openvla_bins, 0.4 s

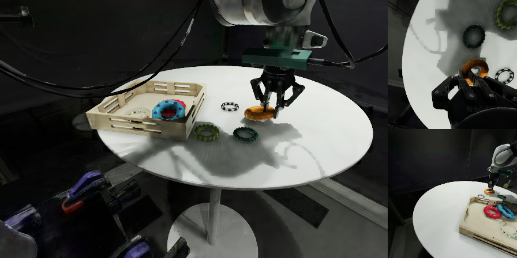R 218 -47 551, 1 87 49, -77 -30 56, 26. Camera 291, -2 -85 -53

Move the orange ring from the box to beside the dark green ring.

128 130 128 128 128 128 0
